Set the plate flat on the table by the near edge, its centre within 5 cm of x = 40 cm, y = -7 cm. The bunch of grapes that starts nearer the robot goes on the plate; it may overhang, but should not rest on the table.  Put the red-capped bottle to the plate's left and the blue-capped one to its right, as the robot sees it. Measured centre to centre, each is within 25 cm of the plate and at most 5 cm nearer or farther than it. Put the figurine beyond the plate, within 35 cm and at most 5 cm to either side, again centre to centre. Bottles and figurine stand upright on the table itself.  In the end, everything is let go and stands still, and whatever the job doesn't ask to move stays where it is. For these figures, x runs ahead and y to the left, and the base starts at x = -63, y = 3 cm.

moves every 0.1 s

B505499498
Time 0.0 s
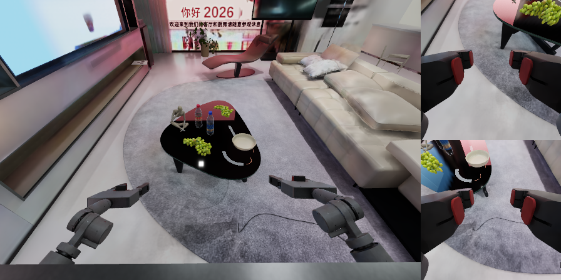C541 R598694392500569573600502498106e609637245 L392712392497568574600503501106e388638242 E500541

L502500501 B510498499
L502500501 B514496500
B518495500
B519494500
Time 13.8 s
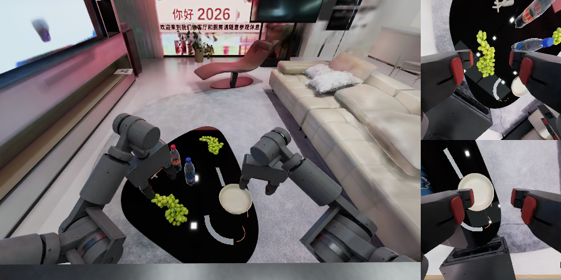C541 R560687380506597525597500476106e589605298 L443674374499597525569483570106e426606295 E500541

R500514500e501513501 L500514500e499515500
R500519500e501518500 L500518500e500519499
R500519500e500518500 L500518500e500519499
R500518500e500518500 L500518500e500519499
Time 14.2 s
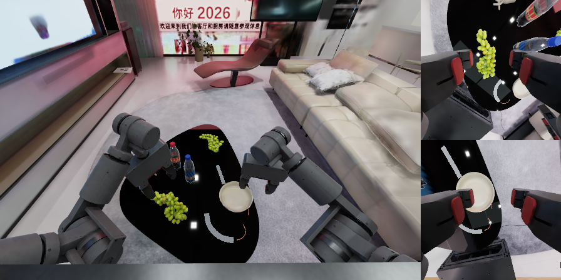C541 R557690378506597525597500476106e586608296 L440678372499597525569483571106e422609293 E500541

R500518500e500517500 L500518500e500519499
R500518500e500517500 L500518500e500519499
R500518500e501518501 L500518500e500519499
R500518500e501518501 L500518500e500519499
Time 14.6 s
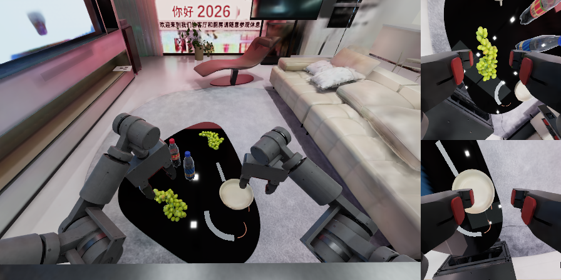C541 R556689375506597525597501475106e585607293 L440676370499597525569483570106e421608291 E500541

R501519500e500518500 L500519500e499519499
R500518499e500518500 L500518500e499519499
R500518500e500518501 L500518500e500519499
R500518500e500517501 L500518500e500519499
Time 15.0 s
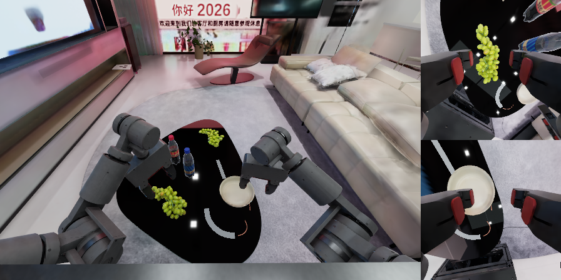C541 R558692376506597525597501474106e586610293 L441679372499597525570483569106e422611292 E500541

R500518500e501517501 L500518500e500519499
R500518500e500517501 L500518500e500519499
R500519499e500518500 L500518500e499519499
R500512500e500512500 L501512500e499513500
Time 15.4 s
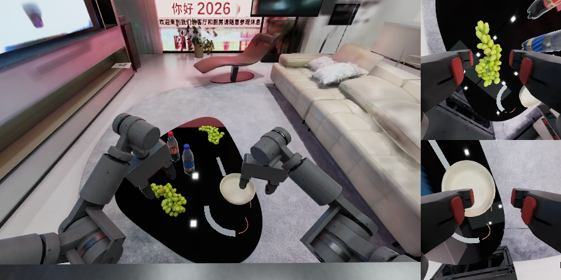C541 R560692376506597525597500475106e589609294 L443679371499597525569483570106e425610292 E500541

R500506500e500506501 L501506500e500507499
R500503500e500503501 L500503500e500505500
R500503500e501504501 L500503501e500505500
R500503500e501504502 L500503500e501506500
